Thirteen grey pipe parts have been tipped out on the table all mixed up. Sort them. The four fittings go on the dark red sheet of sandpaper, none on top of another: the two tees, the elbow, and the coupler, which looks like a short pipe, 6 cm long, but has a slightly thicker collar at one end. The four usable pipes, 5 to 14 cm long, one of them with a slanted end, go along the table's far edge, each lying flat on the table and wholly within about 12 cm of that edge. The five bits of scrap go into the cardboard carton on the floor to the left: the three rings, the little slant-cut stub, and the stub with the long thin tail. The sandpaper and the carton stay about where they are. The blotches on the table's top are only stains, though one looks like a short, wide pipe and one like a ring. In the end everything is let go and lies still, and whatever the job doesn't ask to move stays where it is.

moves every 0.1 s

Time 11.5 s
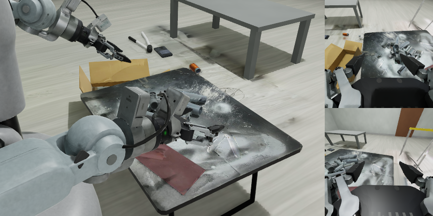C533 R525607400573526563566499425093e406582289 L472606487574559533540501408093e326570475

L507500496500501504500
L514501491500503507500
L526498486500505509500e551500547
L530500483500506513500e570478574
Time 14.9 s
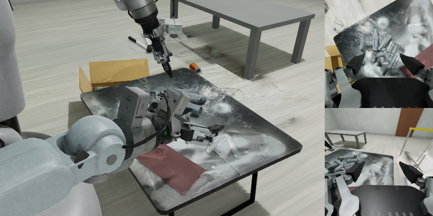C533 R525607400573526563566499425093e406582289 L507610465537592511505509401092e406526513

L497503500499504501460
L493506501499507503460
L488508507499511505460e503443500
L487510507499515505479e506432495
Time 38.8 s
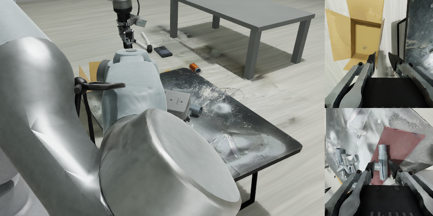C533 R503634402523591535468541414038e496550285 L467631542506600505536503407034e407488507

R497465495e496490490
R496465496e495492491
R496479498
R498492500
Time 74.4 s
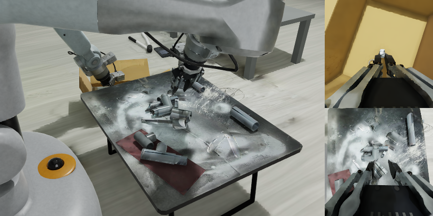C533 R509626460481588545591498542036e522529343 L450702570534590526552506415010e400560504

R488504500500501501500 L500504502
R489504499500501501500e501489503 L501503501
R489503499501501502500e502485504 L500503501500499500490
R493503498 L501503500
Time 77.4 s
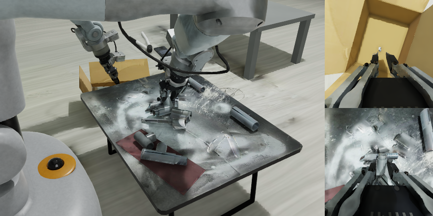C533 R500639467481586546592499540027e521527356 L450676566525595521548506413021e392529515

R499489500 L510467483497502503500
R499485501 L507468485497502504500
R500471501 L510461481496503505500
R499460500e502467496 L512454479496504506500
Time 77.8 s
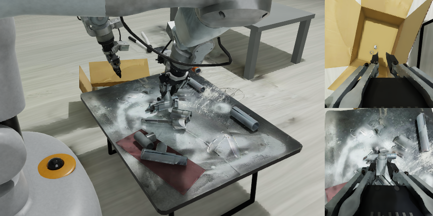C533 R500631467480587546592500540027e522523355 L453661559519597515545505411021e389518517

R500470503e501470501 L515459479497504504500e494473500
R500490501 L513467481497503504500e498478499
R499502498 L510471482497503504500
L514469483497503504500
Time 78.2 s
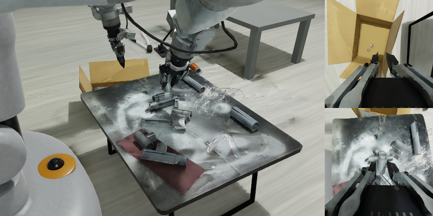C533 R500627467480587546592499540027e522517355 L458646552513599511541504409021e389508516

Re499487507 L513472482497502504500
Re498485508 L513476485498502503500e517476494
R502500499 L509483489498502502500e520476493
L506486492499502502500
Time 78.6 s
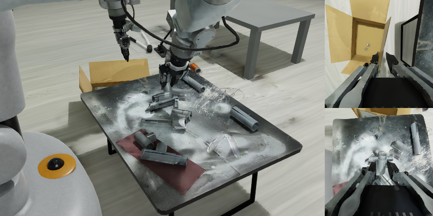C533 R500626467480586546592499540027e522514357 L463637547510599507539503408021e394500514

L503489494499501502500
Re498489506 L504490492e515484493
Re498488506 L504491493500501501500e519482491
L502493496500502502500
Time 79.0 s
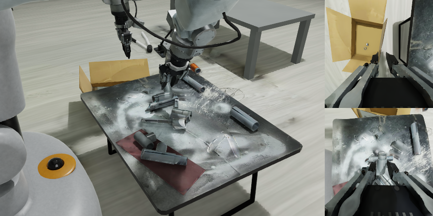C533 R500626467480586546592499540027e521512358 L465634544508600506537503407021e399494512

L501495496
L501495497
L502494497499500501500e520485489
L502495495e526483487
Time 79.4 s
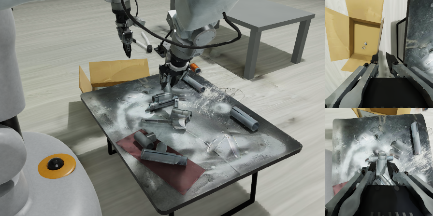C533 R500627467480586546592500540027e521512358 L467632542507600504537501407021e403491510

Re498492504 L501495502
Re499493504 L498499502
Le506497497
Le506497497
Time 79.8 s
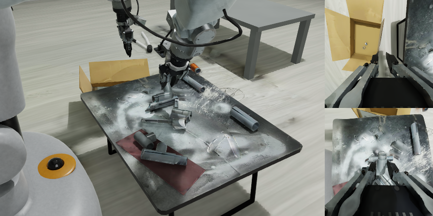C533 R500626467480586546592499540027e521510359 L467631542507600504537502407021e407488508

hold
hold
hold
hold
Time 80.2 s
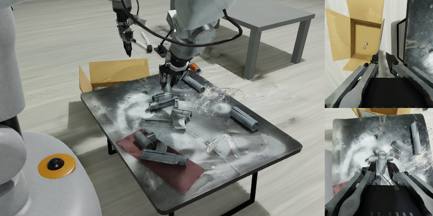C533 R500627467480586546592500540027e521510359 L466631542506600505537502407021e407488507

hold
hold
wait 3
R502500488497503501490
R504501476494507502490
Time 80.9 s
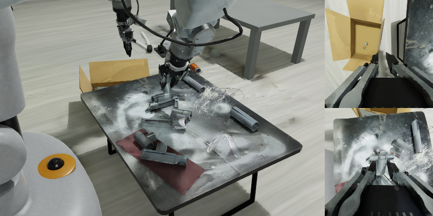C533 R500626464481587545593502537027e521509358 L466631542506600505537502407021e408488507

R507502467493510502490 L504500492501497500500e518491490
R507503463492510502490 L509500485501494500500e523488485
R505503466492509502490e500485487 L508499483501495501500
R505502468493510502490e499482491 L509500479501492500500
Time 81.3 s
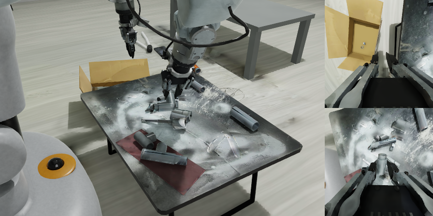C533 R503627451484591538597508522027e522506351 L470631537506600507545503411021e414484503

R507502465492510501490 L514500471502489500500
R506503465492509501490 L518500467501491500500e511495492
R505502467493510501490 L517500468501491499500
R505502465493511501490e497481491 L517500469501489498500
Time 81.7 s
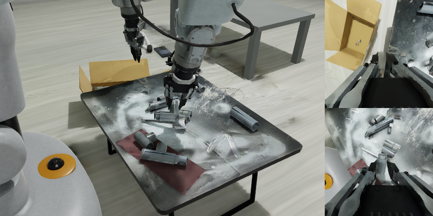C533 R505628438488595530599511506027e522501345 L477630526506599511560505420021e417484501

R505502466493510501490e495477496 L516500468501490499500e483518517
R507502465492509500490 L517500468501490499500e460543536
R506502464492510500490 L519501464499488497500
R506502466493510500490 L520500464499489497500
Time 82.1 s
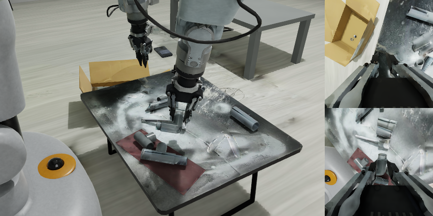C533 R508629424491597521599511490027e520495342 L483630515506599515572506431021e408497510

R505502467494510500490e495481497 L520500465500489498500e489549514
R505502465494511500490e493477500 L519501466500488498500
R507503465493510499490 L518500466500490497500
R506503467493510499490 L517499468501490498500
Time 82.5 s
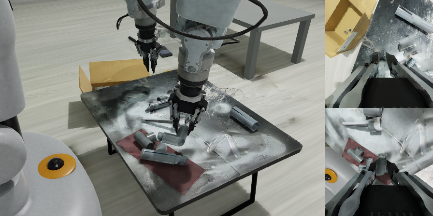C533 R511630411494599513596509473027e518489340 L491630504506598518583505445021e408513512

R505503466493511499490e494485500 L518500466501489498500e515531496
R504503469494510499490e493482506 L518501467500490498500e515529494
R505505472493510498490 L517501469500490498500
R505506474493511499490 L518500469501488497500
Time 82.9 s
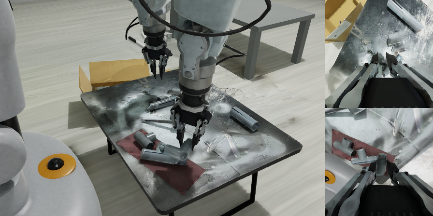C533 R513631399498600504590504457027e516484341 L498630491506598520591503459021e415523510

R503506478494510499490e496491513 L517499471501489497500e518527489
R503512481495509498490e497494520 L516500471501490498500e516533488
R503517484495508498490 L516501471501489498500
R501518485496507499490 L516500474501491498500
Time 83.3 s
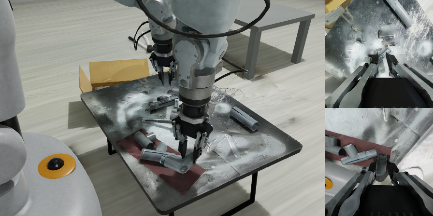C533 R514636392500600498584499445027e516483346 L504629479506597524597500474021e423531505

R502513490497505499490 L511500484501494498500e511517490
R501509495498502499490e500502513 L507501489500494499500e506518492
R501507499e499500514 L506501487499494499500
R500506499 L507499489500496499500
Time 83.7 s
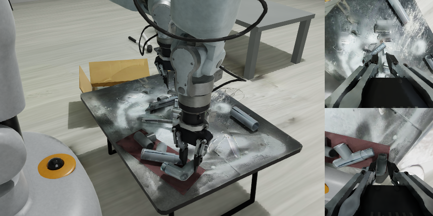C533 R514640390502600496582496443027e516484350 L507629474506597525598499482021e427536501

R500505500500501500490 L505500492501497499500
R499505500 L504501494501497499500
R500504500 L503501494e503510495
R500504500e499500508 L503501494500497500500e503510495
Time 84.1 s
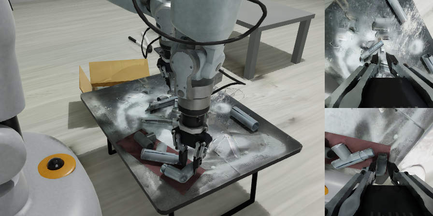C533 R514641390501600496581496442027e516485351 L509629471506596526599498485021e430537499

R501504500e499500509 L503501493499497500500
R500503499499501501490 L503500495500498500500
L501500498
hold
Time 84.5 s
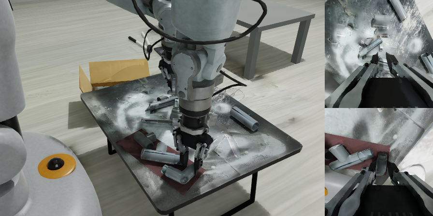C533 R515642390501600495581496441027e516485353 L510629469506596526599497487021e431539497

hold
hold
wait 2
R499500500500500500514 L501512503
R499500500500500500512 L503523505500501499500
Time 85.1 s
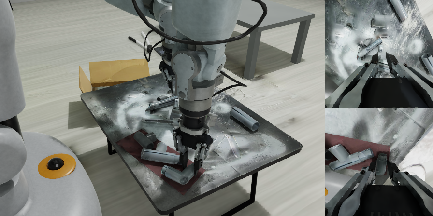C533 R514642390501600495581496441031e516485353 L511632470506596526599497488021e431540497

R500500501500500500509 L501527506
R500499501 L500526506
R500492501 L501520505
R500484501 L500516503e497515496
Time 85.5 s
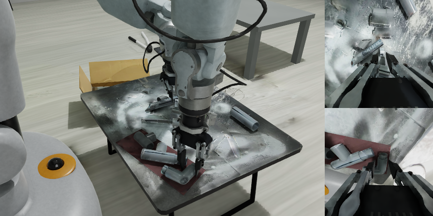C533 R514640390501600495581496441037e515484353 L511641473507596526599497487021e430545496

R501474501 L500508502500501501479e497511497
R501468501 L499503499499500501479
R502466501 L501499499500500500486
R501467501 L501499499500500500490
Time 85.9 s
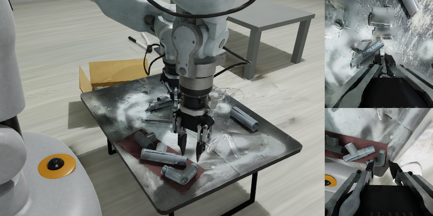C533 R514628391500600495581496441037e512475349 L511642473506596526599497487010e430547495

R501479501 L501499499500500500490
R501492500e492488506 L500492500500500500490
Re494492510 L500484500
R501499498 L501480500
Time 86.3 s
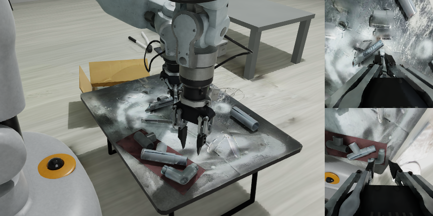C533 R514625391501600495581496442037e509471350 L511639473506596526599498487010e430545496

L501482500
L501486499
L501489499
Re497496506 L500491500
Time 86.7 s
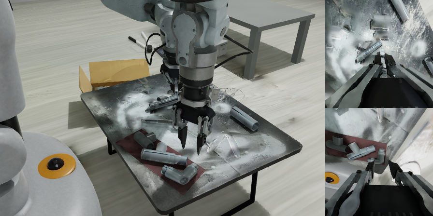C533 R514625391501600495581496441037e509470350 L511633473506596526599498487010e430543497

Re497496507 L500491500
L500491500
L501491500
L501493500
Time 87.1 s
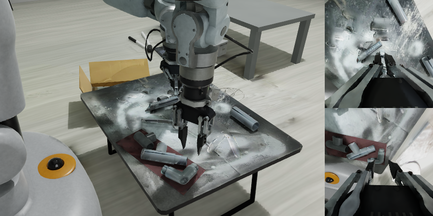C533 R514625391501600495581496441037e508470351 L511630473506596526599498487010e430541497

L500496500
L500498500
hold
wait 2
L492500511500501499490
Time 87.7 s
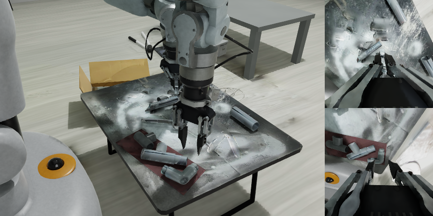C533 R514625391501600495581496441037e508469351 L511630473506596526599497486010e429541498

L483502522501503499490
L478504528501503499490
L477506525501504499490
L476506526501504500490
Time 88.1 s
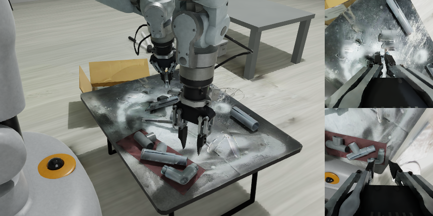C533 R514625391501600495581496441037e508469351 L503631485509596527598496483010e418540505

L485504514
L486504515501502500490
L482505521501504499490
L475507529501503500490
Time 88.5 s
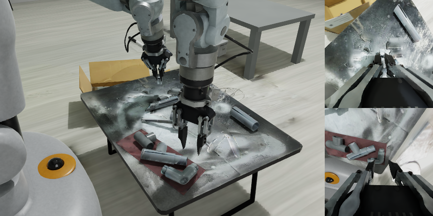C533 R514625391501600495581496441037e508469351 L496632494511595528598495479010e408539510

L484504515
L486504514501503500490
L482505521501504499490
L474506529501503500490
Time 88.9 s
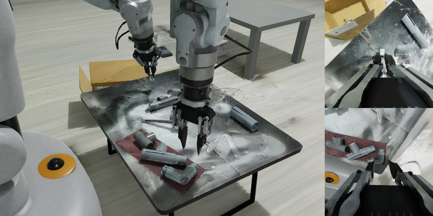C533 R514625391501600495581496441037e508469351 L489633503513595529597494475010e399537513

L484504516
L486504514501502500490
L482505520501504499490
L474507529501503500490
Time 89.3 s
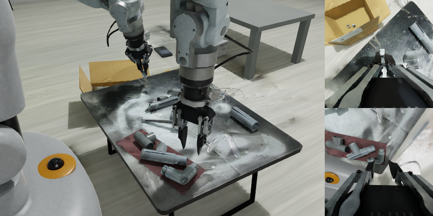C533 R514625391501600495581496441037e508469351 L482634512515594530596494472010e389535515

L484505516
L486504515501502500490
L482505521501504499490
L474507529501503500490
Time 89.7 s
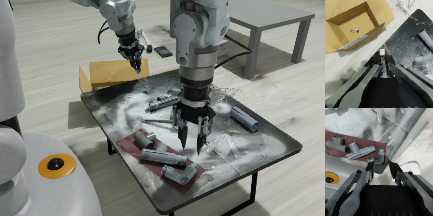C533 R514625391501600495581496441037e508469351 L476635521517594531595493468010e379533516

L484505515
L485504515501502500490e482502499
L482505522501503500490e476501498
L475507529501502500490
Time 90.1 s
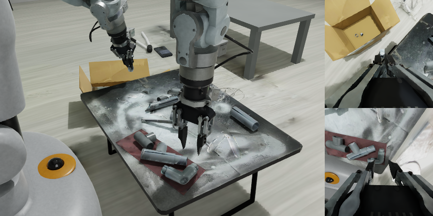C533 R514625391501600495581496441037e508469351 L468637529518593531593494465010e370533515

L487504517
L485506517501502500490
L483509522501504500490
L474512531502502500490
